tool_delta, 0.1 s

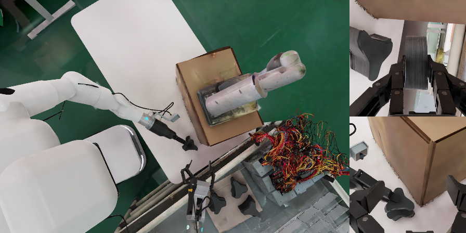R 116 931 -128, 15 51 85, 98 2 -19, 78. L 75 1114 -66, 81 37 -46, 32 -93 -18, 26. Camera 1220, 0 100 8, 100 0 0

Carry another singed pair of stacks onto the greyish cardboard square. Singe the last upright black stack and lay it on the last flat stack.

R500500500500500500501 L499497500500500500474
